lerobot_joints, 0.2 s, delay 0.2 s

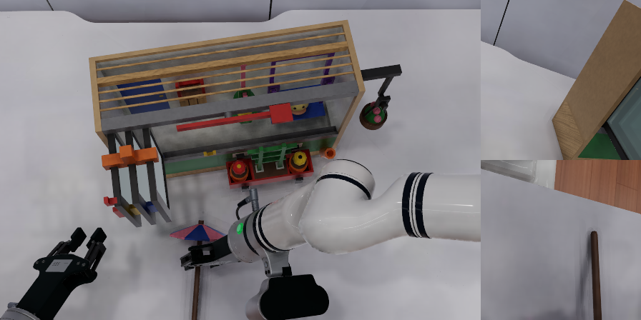R joints 70 100 13 72 95 -30 53, 250 62 60, -9 48 -88, -12 87 48, 34. L joints -19 -76 19 -103 72 72 15, 275 216 127, 81 -33 -49, -10 -89 44, 28. Camera 156 4 868, 30 0 -96, -1 -100 0
{"right_j1.pos": 69.6, "right_j2.pos": 100.0, "right_j3.pos": 13.2, "right_j4.pos": 72.3, "right_j5.pos": 95.2, "right_j6.pos": -30.0, "right_j7.pos": 53.3, "right_grip.pos": 63, "left_j1.pos": -19.0, "left_j2.pos": -75.5, "left_j3.pos": 18.9, "left_j4.pos": -103.1, "left_j5.pos": 72.2, "left_j6.pos": 71.8, "left_j7.pos": 15.3, "left_grip.pos": 52}

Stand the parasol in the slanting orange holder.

{"right_j1.pos": 69.3, "right_j2.pos": 101.5, "right_j3.pos": 14.0, "right_j4.pos": 70.2, "right_j5.pos": 96.6, "right_j6.pos": -31.1, "right_j7.pos": 51.4, "right_grip.pos": 60, "left_j1.pos": -20.0, "left_j2.pos": -71.7, "left_j3.pos": 19.3, "left_j4.pos": -104.9, "left_j5.pos": 72.8, "left_j6.pos": 71.3, "left_j7.pos": 13.9, "left_grip.pos": 52}
